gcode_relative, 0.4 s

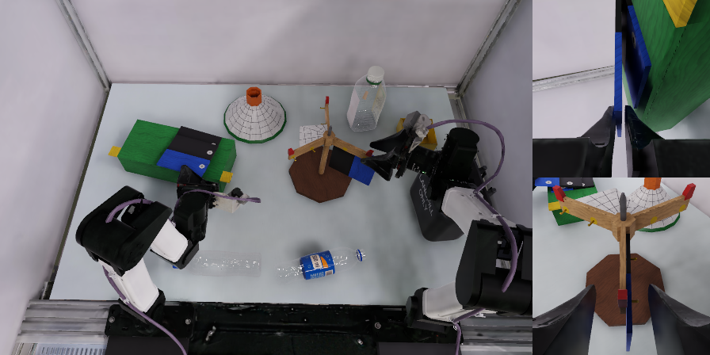R 360 -204 200, 50 86 -11, 87 -50 -1, 51. L 357 244 108, 98 1 -18, -18 7 -98, 5. Camera -180 27 983, 51 2 -86, 2 -100 -1

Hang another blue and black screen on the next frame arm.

T1 G91 G1 X-0.2 Y-0.2 Z-0.4 A0.0 B-0.3 C-0.1 S9.8
T2 G91 G1 X-3.1 Y2.1 Z16.5 A1.9 B3.6 C0.1 S0.0
